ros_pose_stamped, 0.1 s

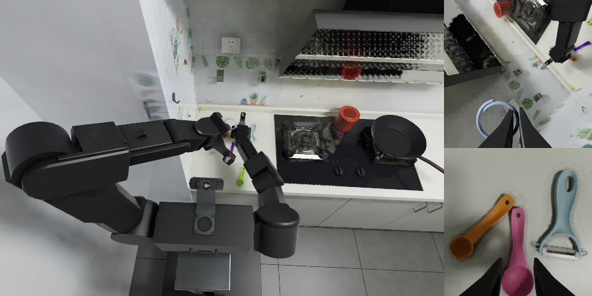R 619 -124 59, 46 -4 -89, -9 -100 0, 31. L 278 -46 608, 61 -50 -61, -25 61 -75, 6. Camera -185 -45 1271, 51 1 -86, 5 -100 1
right_pose: {position: {x: 0.6194, y: -0.1240, z: 0.0594}, orientation: {x: 0.971, y: -0.042, z: 0.235, w: 0.011}}
right_gripper: {position: 0.0312}
left_pose: {position: {x: 0.2782, y: -0.0459, z: 0.6076}, orientation: {x: -0.250, y: 0.861, z: -0.366, w: 0.250}}
left_gripper: {position: 0.0056}

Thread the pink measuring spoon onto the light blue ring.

right_gripper: {position: 0.0321}
left_pose: {position: {x: 0.2941, y: -0.0378, z: 0.5899}, orientation: {x: -0.182, y: 0.878, z: -0.345, w: 0.278}}
left_gripper: {position: 0.0000}
